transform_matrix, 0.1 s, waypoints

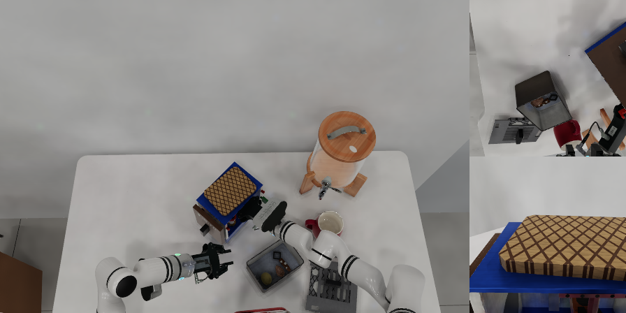R 491 17 111, 62 61 -50, 70 -71 0, 9. L 300 59 219, 24 -69 -68, 97 13 20, 24. Camera 55 46 1328, 44 -2 -90, -7 -100 -1
right matrix: 0.354 0.699 0.621 0.491 0.347 -0.715 0.607 0.017 0.869 0.001 -0.495 0.111; gripper: 0.009
left matrix: 0.050 0.970 0.239 0.300 0.712 0.133 -0.689 0.059 -0.700 0.204 -0.684 0.219; gripper: 0.024

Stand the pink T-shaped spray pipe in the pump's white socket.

right matrix: 0.358 0.694 0.625 0.491 0.348 -0.720 0.601 0.018 0.867 0.002 -0.499 0.111; gripper: 0.030
left matrix: 0.182 0.955 0.233 0.310 0.733 0.027 -0.679 0.059 -0.655 0.295 -0.696 0.224; gripper: 0.044
